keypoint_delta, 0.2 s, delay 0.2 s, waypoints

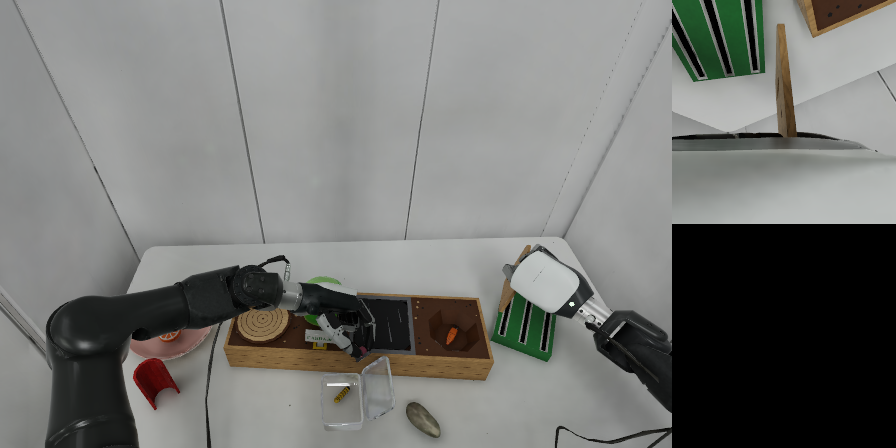R 376 637 548, 11 73 67, -90 -22 38, 6, tips -55 143 168, -52 170 164, -41 122 106, -58 127 97, -85 124 93. L 41 652 379, 43 50 -75, 75 26 61, 13, tips -6 136 182, -6 169 178, 5 124 115, 24 129 113, 45 130 116. Camera 834, -1 68 74, 100 1 0

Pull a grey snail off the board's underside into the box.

R497555504525490502535498498t500499501i500501500 L509503466455550521469558535t500499500i500500500
